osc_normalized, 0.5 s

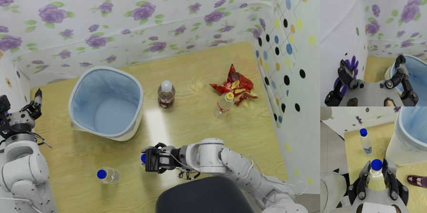R 296 65 266, 25 83 -49, 96 -27 3, 34. L 549 375 460, 96 7 -28, 8 -100 1, 120. Camera 197 38 1279, 25 -7 -97, -26 -96 0

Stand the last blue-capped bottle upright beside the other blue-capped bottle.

[-0.096, 0.290, -0.071, -0.004, 0.002, 0.116, 0.73, 0.000, 0.000, 0.000, 0.000, 0.000, 0.000, -1.00]
